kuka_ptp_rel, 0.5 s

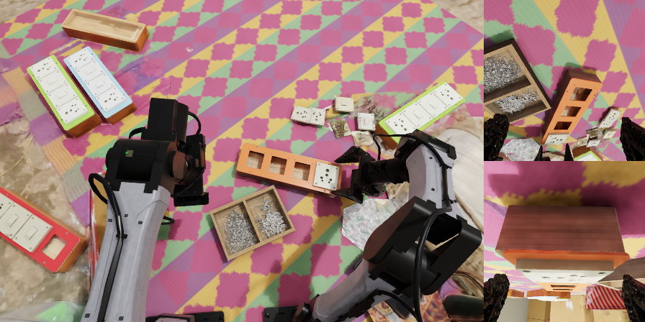R joints -37 124 96 -76 -35 67, 351 -284 68, 19 58 -79, -95 31 0, 94. L joints -8 93 95 -75 10 -99, 338 76 213, 24 -20 -95, 97 1 25, 93. Camera 145 -1 764, 36 -3 -93, -7 -100 0

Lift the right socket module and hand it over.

R: PTP_REL {A1 0.01, A2 0.13, A3 0.15, A4 -0.03, A5 0.00, A6 0.02}
L: GRIP(92.9)
